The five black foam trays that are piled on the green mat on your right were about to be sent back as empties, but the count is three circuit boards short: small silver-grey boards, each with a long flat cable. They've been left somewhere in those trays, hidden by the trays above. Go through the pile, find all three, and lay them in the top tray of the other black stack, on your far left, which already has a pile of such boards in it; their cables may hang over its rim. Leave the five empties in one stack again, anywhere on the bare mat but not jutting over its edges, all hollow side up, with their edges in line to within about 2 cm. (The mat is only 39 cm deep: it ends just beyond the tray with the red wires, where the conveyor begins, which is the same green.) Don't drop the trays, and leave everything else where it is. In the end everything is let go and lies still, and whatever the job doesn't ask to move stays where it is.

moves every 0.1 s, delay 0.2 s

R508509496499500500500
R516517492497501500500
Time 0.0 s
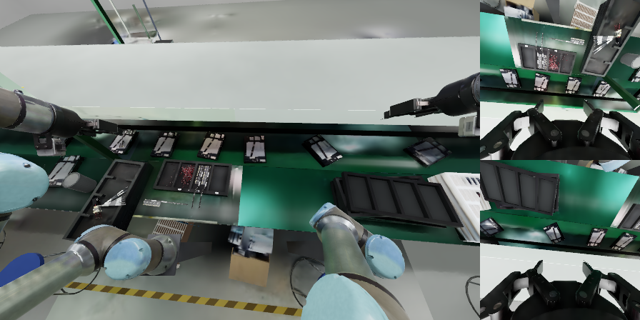C561 R620589336501586550400503497087 L384596331498589546400500496087

R531533485495502501500
R539542481493503501500
R548553476491504501500
R549554475490504501500
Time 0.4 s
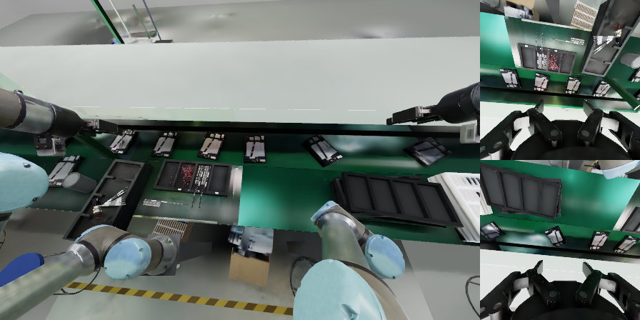C561 R627596333501588547400502498087 L384596331498589546400500496087

R552557474488505502500
R552556475488505502500
R552557475487505502500
R552556474488505501500
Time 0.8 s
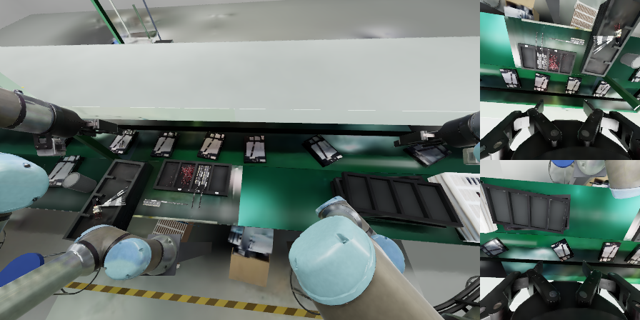C561 R645616324502594534400501503087 L384596331498589546400500496087

R552556474488505502500
R552556474488505502500
R552557474488504502500
R552557474488504501500
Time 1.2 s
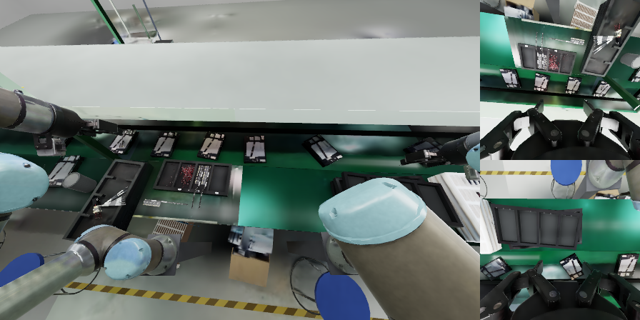C561 R664636314502598519400500510087 L384596331498589546400500496087

R549554475490504501500
R547551476491504501500
R536540481494503501500
R528531486495502501500
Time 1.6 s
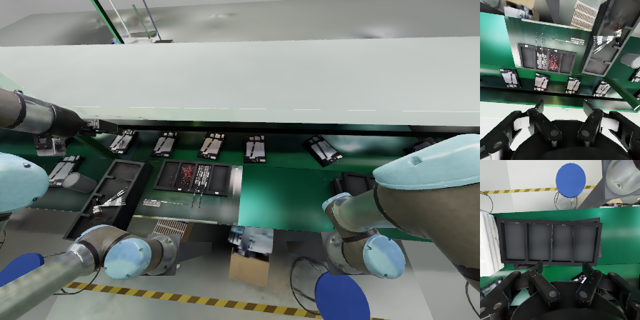C561 R682656305501600505401500515087 L384596331498589546400500496087

R514516493
R507507497
hold
hold
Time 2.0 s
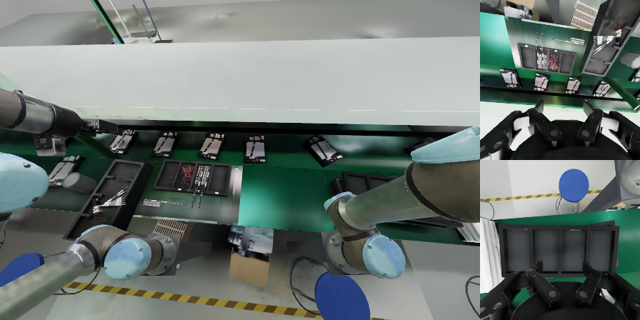C561 R691666301500600500401500517087 L384596331498589546400500496087

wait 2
R501509500
R501518500
R501532499
R502539499
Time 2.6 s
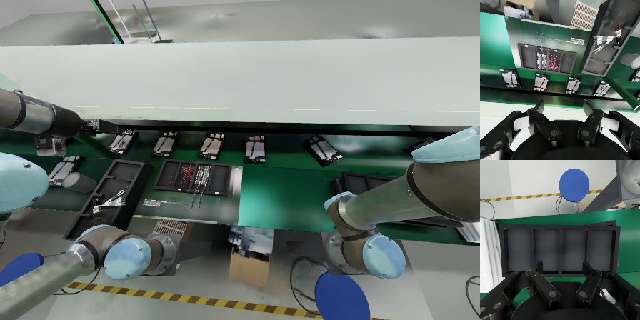C561 R692668301500600500401500517087 L384596331498589546400500496087

R502547499
R502550500
R501545500
R500539499
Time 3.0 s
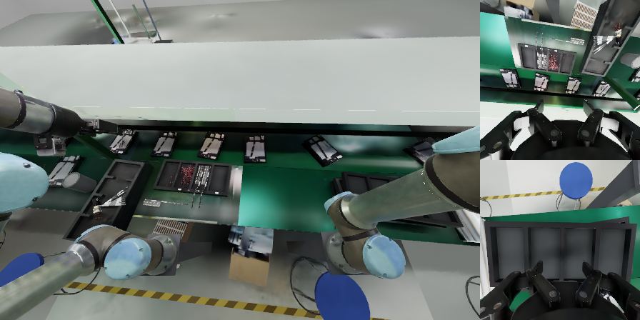C561 R692682301500600500401500517087 L384596331498589546400500496087

R500528499
R499522499
R500511500
R499505500
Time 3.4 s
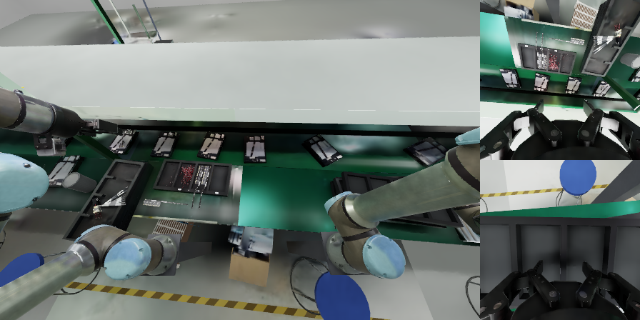C561 R693695301500600500401500517087 L384596331498589546400500496087

hold
hold
R500501500500499500460
R500503500500499500460
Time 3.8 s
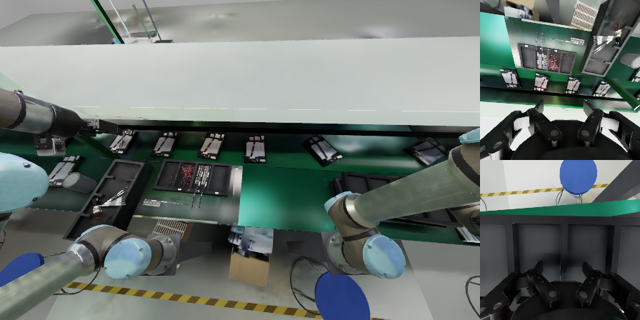C561 R693697301500600500401500517087 L384596331498589546400500496087

R500504500500499500460
R499504500500500500460
R499502500500500500460
R499501500500500500460
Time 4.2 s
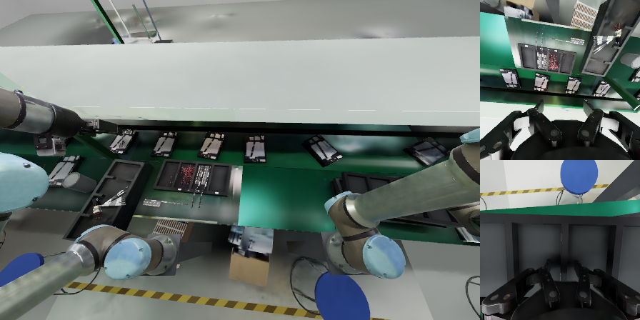C561 R693698301500600500401500516050 L384596331498589546400500496087

R500500500500500500470
R500500500500500500485
R500500500500500500485
R500500500500500500485
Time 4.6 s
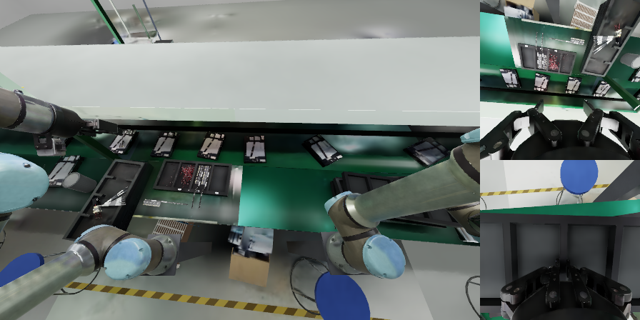C561 R693698301500600500401500516015 L384596331498589546400500496087

R500499500
hold
R500494500
R501489500
R501482500
R501480501
R501486501
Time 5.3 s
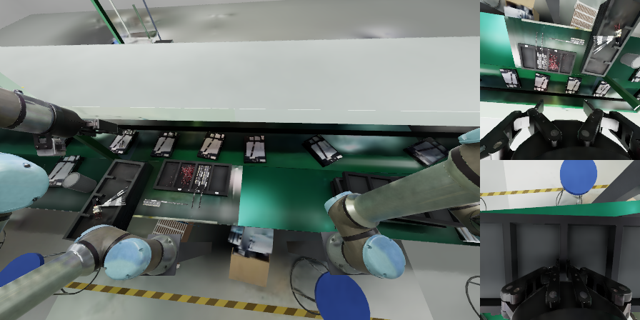C561 R692696301500600500401500516015 L384596331498589546400500496087

R502494501
hold
hold
hold
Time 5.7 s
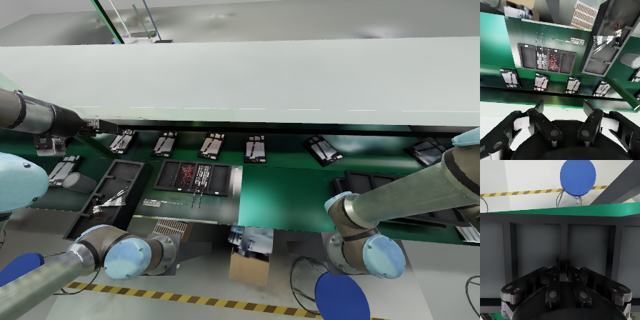C561 R693692301500600500401500516015 L384596331498589546400500496087

hold
R495491500
R490483501
R470483503
R455490505
R434496507
R427498507500499500490
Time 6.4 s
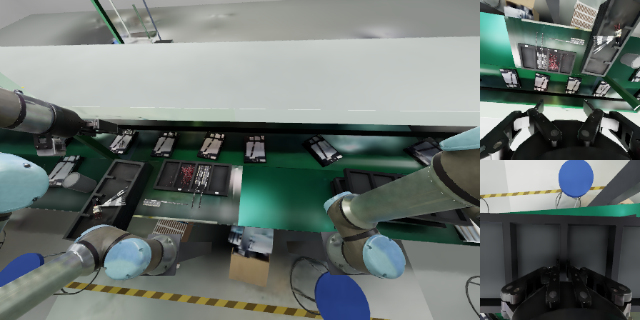C561 R687687301500600500401500516015 L384596331498589546400500496087

R419500508500498500490
R419500508500497500490
R418500508
R418500508501498500490
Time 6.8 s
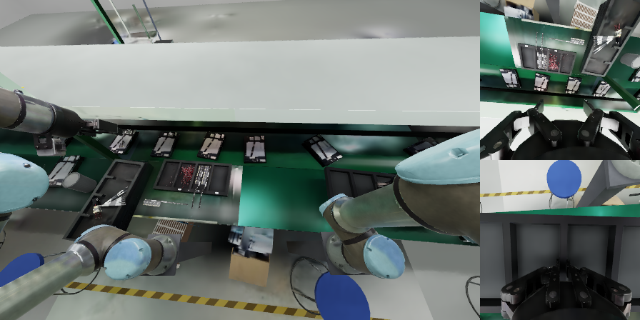C561 R660686304500600500401500515015 L384596331498589546400500496087

R418500508501498500490
R418500508501497500490
R418500508
R418500508500498500490
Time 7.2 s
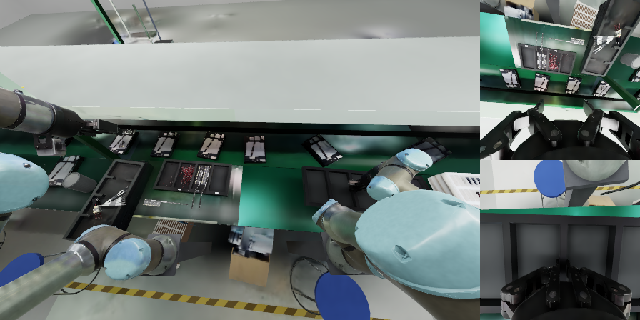C561 R630686307500600501401500512015 L384596331498589546400500496087

R418500507500498500490
R419500507500497500490
R419500508
R419500509501498500490
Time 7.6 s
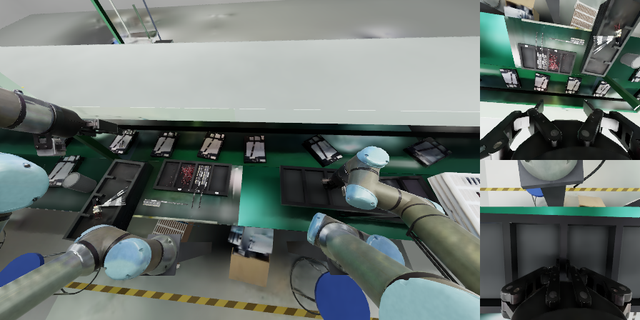C561 R601686310500600501400500509015 L384596331498589546400500496087

R419502508
R419503508
R436527506
R452549505
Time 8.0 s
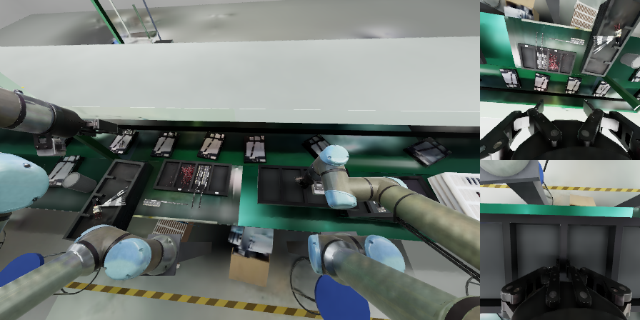C561 R571687313500600502400500507015 L384596331498589546400500496087

R480570501
R493572500
R505564498
R504555499
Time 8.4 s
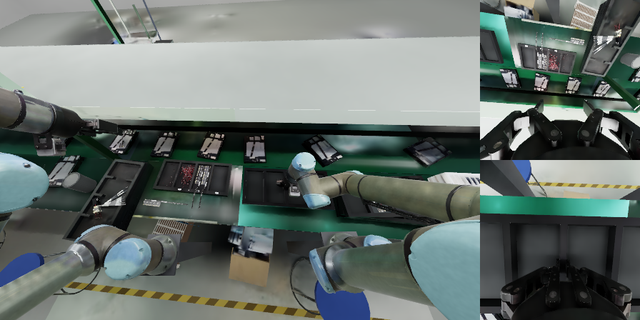C561 R555704315500600503400500507015 L384596331498589546400500496087

R503537499
R502528499
R502512499
R501506499
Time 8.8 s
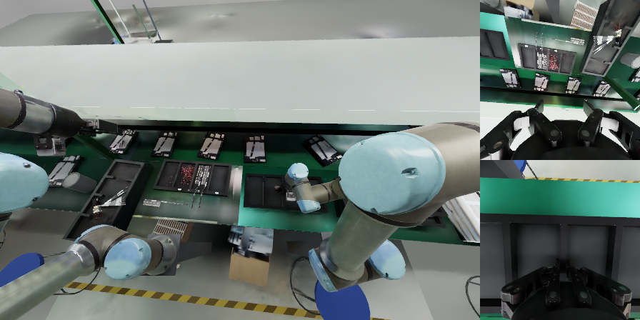C561 R556722315500600502400500507015 L384596331498589546400500496087

hold
hold
hold
R500499500500500500530
R500499500500500500530
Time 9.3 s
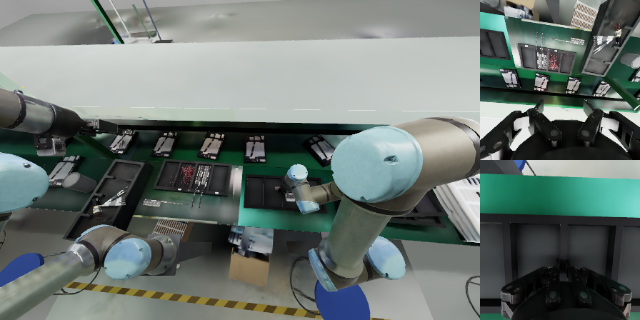C561 R557725315500600502400500507015 L384596331498589546400500496087

R500486500500500500530
R500474500500500500519
R500452500500500500507
R500440499
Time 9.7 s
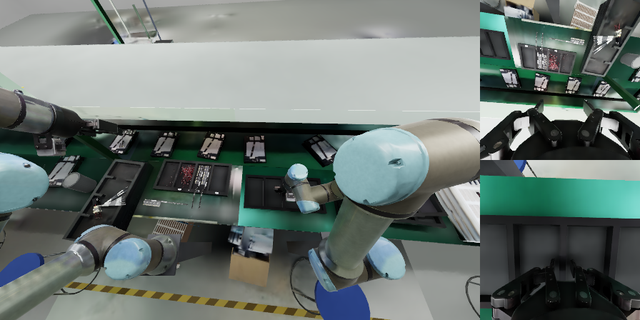C561 R557722315500600502400500507041 L384596331498589546400500496087

R506427501
R513425501
R537439502
R556455501500501500500
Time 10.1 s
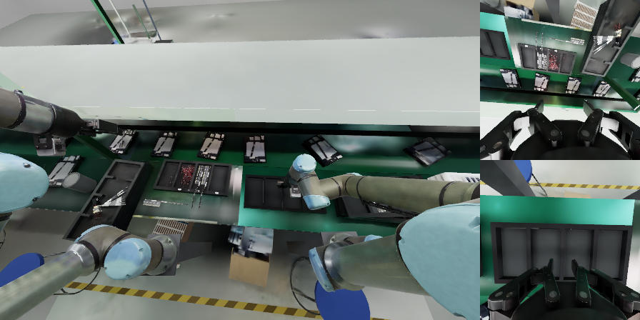C561 R558700314500600502400500507044 L384596331498589546400500496087

R574480500
R577491500500502500500
R580501500
R580500500499502500500
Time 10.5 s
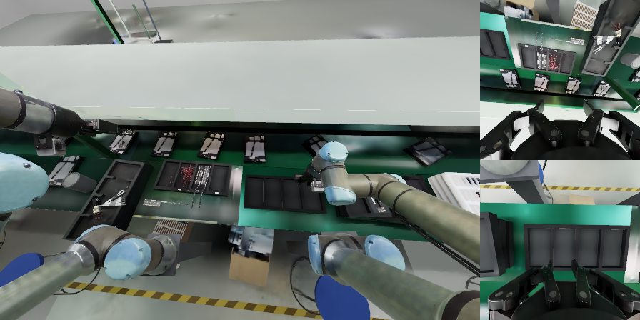C561 R578685315500600502400500508044 L384596331498589546400500496087

R580501500
R580500500499502500500
R580500499
R580500498500502500500
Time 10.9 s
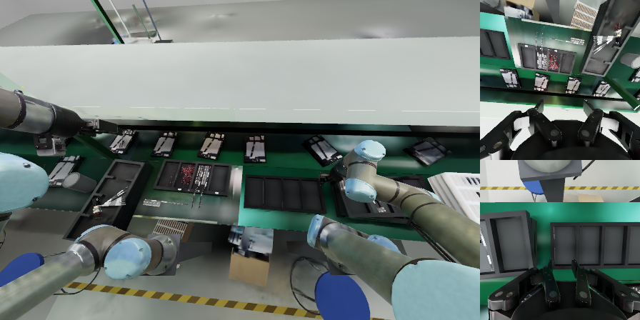C561 R607686315500600501400500510044 L384596331498589546400500496087

R580500495500502500500
R580500492
R579500487500502500500
R578500483
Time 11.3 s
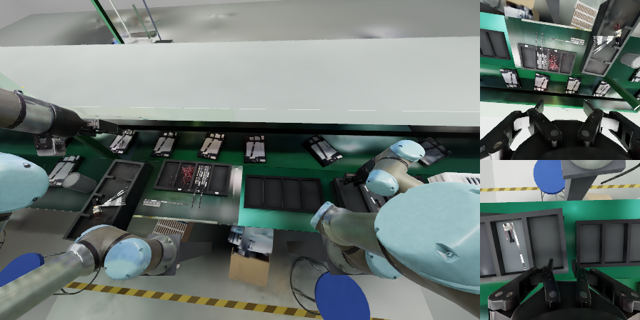C561 R637686314500600501401500512044 L384596331498589546400500496087

R578500480499502501500
R578500479
R574500480499502500500
R569501480
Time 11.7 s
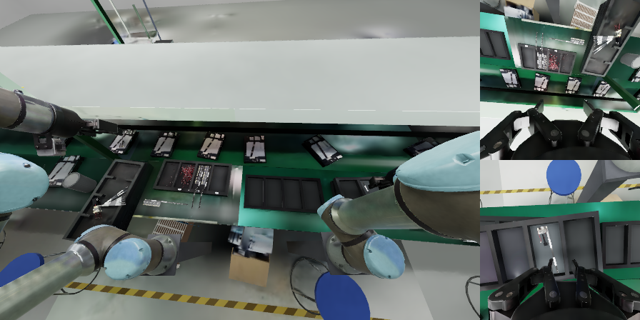C561 R665685308500600500401500514044 L384596331498589546400500496087

R554500485
R542500488
R521500495
R509501498
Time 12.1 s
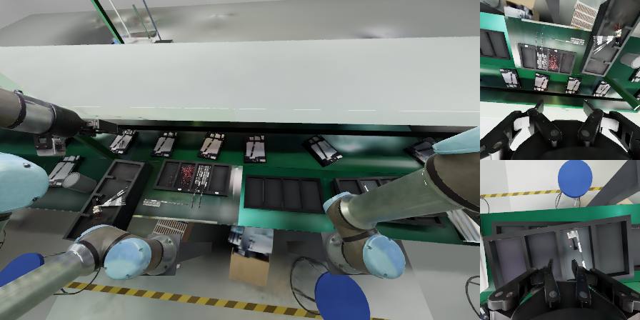C561 R688685302501600500401501516044 L384596331498589546400500496087

hold
hold
hold
R494506503500497501540
R489511505500494501540
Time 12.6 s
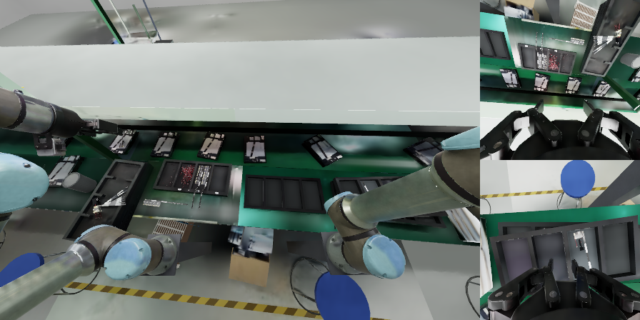C561 R692686301500600500401500516044 L384596331498589546400500496087

R485523507500488500540
R486531507500485500529
R491535504500489500518
R496533501500495501506
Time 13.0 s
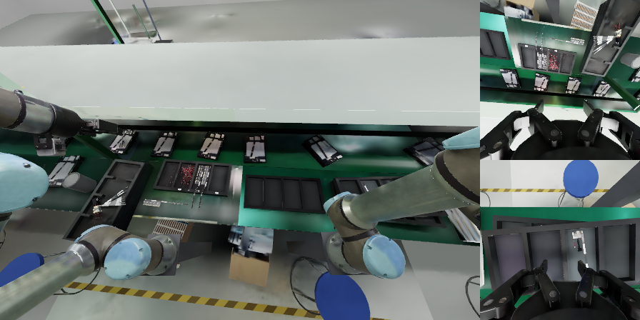C561 R689691303500600500400500506076 L384596331498589546400500496087

R499526499
R499520500
R500510500
R500504500
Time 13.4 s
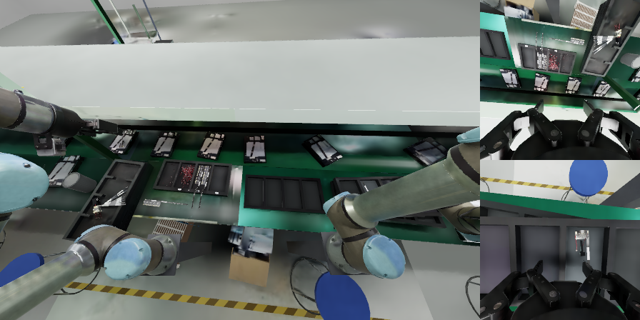C561 R687702304500600500400500499087 L384596331498589546400500496087

hold
hold
R500502500500500500460
R500503500500500500460
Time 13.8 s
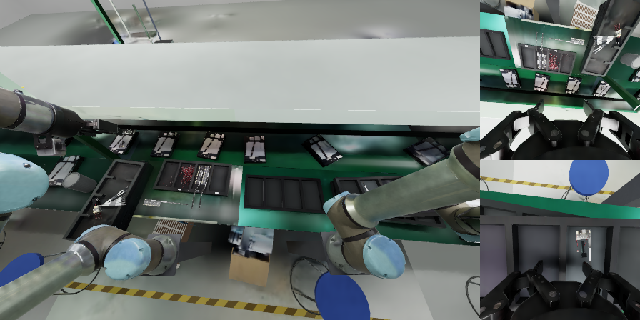C561 R687703304500600500400500499087 L384596331498589546400500496087

R500505500500500500460
R499504499500500500460
R499503499500500500460
R500501500500500500460
